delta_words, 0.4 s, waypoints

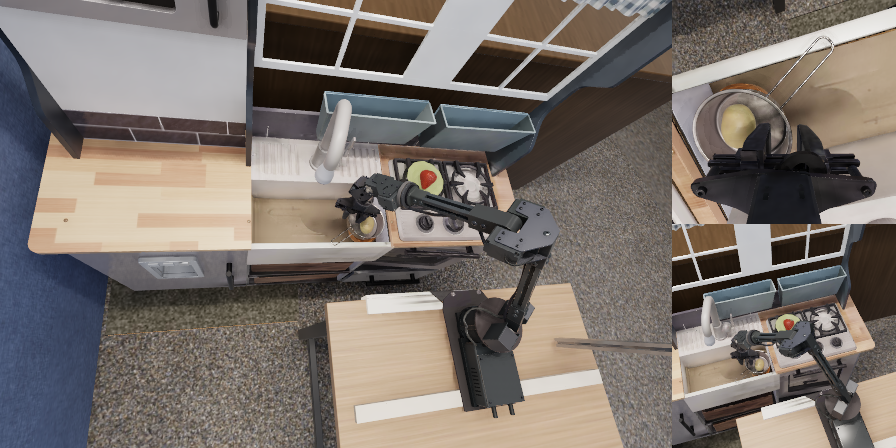R 223 718 298, 1 100 0, -98 1 19, 26. Camera 700, 23 91 34, 97 -25 0

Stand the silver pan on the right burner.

R left 5 down 14 tipaway 1 tipleft 1 close 3
